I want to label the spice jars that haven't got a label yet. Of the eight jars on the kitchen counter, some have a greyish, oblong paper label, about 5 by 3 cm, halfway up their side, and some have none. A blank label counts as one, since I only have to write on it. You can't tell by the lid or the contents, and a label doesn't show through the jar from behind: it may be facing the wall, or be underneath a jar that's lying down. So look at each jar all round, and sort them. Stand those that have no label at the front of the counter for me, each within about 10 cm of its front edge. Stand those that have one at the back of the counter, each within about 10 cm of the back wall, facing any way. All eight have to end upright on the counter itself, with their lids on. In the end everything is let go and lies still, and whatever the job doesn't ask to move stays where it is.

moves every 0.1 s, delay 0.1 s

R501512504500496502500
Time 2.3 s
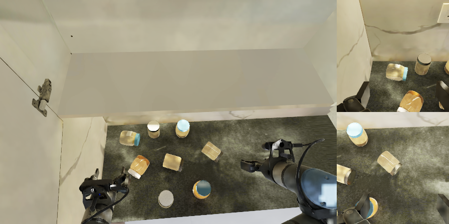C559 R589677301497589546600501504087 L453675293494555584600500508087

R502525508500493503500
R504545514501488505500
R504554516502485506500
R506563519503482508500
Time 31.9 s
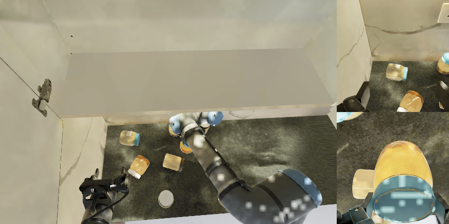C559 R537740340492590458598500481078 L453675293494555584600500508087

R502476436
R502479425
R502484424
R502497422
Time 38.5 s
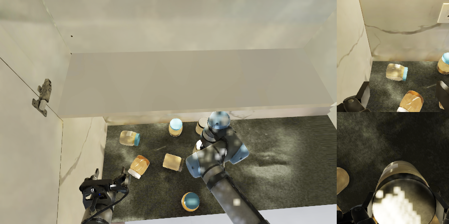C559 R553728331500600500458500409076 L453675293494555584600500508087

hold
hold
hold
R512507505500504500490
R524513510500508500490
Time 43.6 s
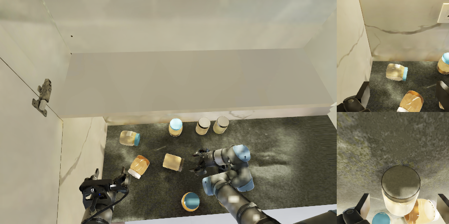C559 R539757319435575505473482405087 L453675293494555584600500508087

hold
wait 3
R492508501
R485517501
R477529501
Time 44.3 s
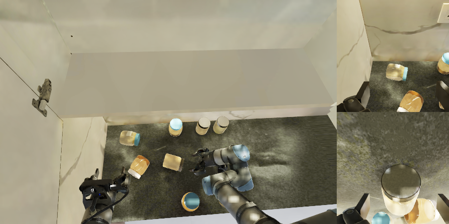C559 R538758320434575505473483405087 L453675293494555584600500508087

R474534500
R476531500
R481524500
R489516500
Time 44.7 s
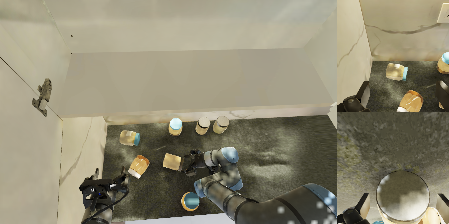C559 R528769321434575505473483405087 L453675293494555584600500508087

R491513500
R495507500
R497504500
R501501500500500500469
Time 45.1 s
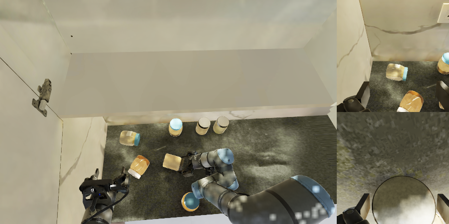C559 R526772320434575505473482405087 L453675293494555584600500508087

R502500500500500500469
R502500500500500500471
R502500500500500500480
R501490500503496499480
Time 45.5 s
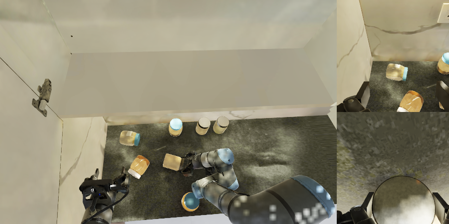C559 R526772320434575505473482405077 L453675293494555584600500508087

R500480500505493499480
R498472502513478497490
R496473503519466496490
R495473503526454497490
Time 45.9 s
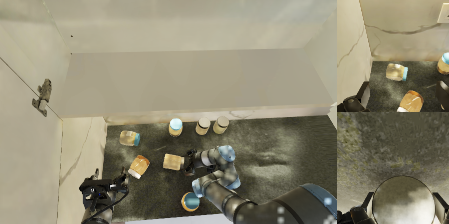C559 R526766321436577501489492401077 L453675293494555584600500508087

R496474502526452498490
R496474503526450501490
R495474503525451502490
R495474503524450504490
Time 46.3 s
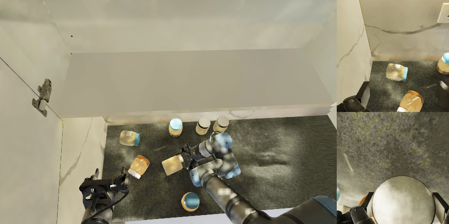C559 R524755322441580487554527421077 L453675293494555584600500508087

R495475503523450505490
R496475503523450508490
R496476503522450510490
R496476502521450512490
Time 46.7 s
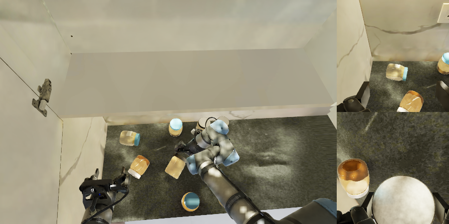C559 R523747322446581476583546470077 L453675293494555584600500508087

R495476503520450512490
R495477502518450515490
R495477503518450516490
R495477503516450519490
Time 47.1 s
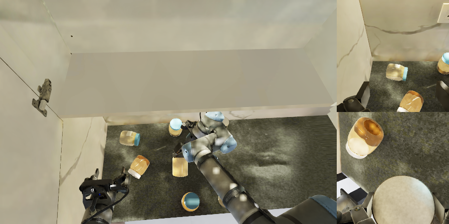C559 R521738323452580463572560536077 L453675293494555584600500508087

R496478503516451520490
R496478503514452522490
R496478503514452524490
R495478503513452526490
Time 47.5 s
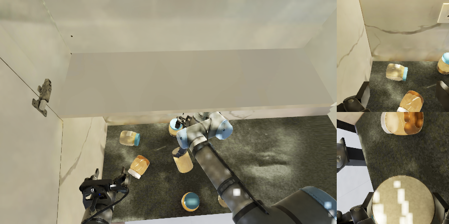C559 R520730324459577451519560578077 L453675293494555584600500508087

R495478502512453527490
R495478502511454529490
R496478503510455530490
R496478503509456532490
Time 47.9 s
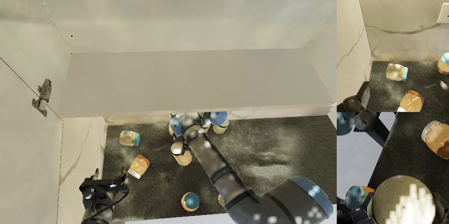C559 R518720325466571438444538574077 L453675293494555584600500508087

R496478503508457533490
R496482502506465529490
R497486502504472524490
R499494501502486512490
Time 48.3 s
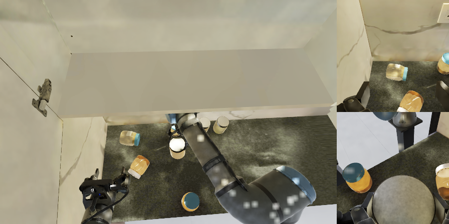C559 R517713326472565430409504541077 L453675293494555584600500508087

R499498501501494505490
hold
hold
hold
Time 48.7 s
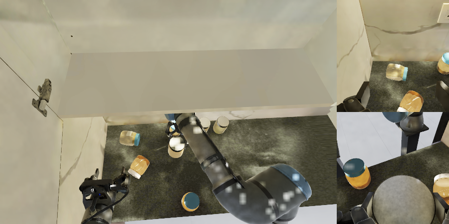C559 R517712327472565429407500536077 L453675293494555584600500508087

R499508488500497500490
R497515476501494500490
R495525458502489499490
R494529449503487499490
R494534441502485499490
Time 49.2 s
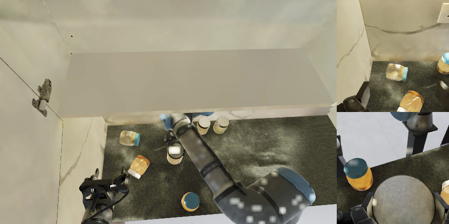C559 R515720314481566427403500525077 L453675293494555584600500508087

R494535440501485500490
R493536440500485500490
R493537440500485500490
R493538441500485500490
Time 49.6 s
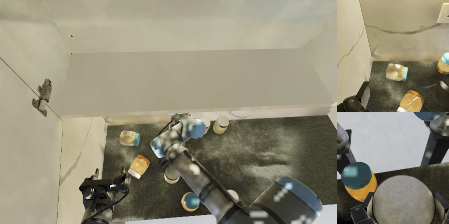C559 R513732295493566426400500509077 L453675293494555584600500508087

R493538441500485500490
R494536447499487500490
R494533452498488500490
R496528466498491500490
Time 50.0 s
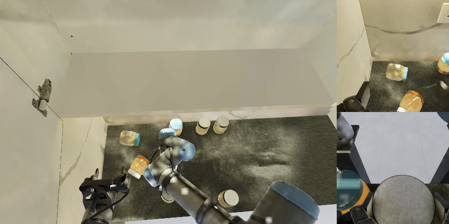C559 R510745274507566425400500491077 L453675293494555584600500508087

R497524476499494500490
R500519490
R500516496
R500510500
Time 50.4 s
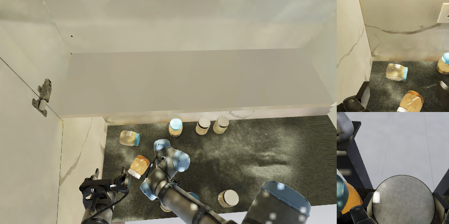C559 R509754266512565425401500484077 L453675293494555584600500508087

R500506500
R501503500500500500514
R501503500500500500511
R501502500500500500511
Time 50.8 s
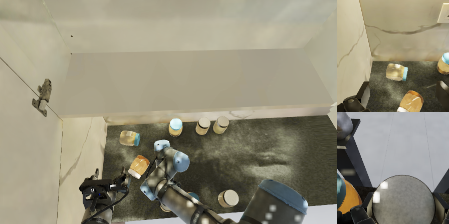C559 R509755266512565425401500484080 L453675293494555584600500508087

hold
hold
hold
R498494511500501499500
R495486522501502499500
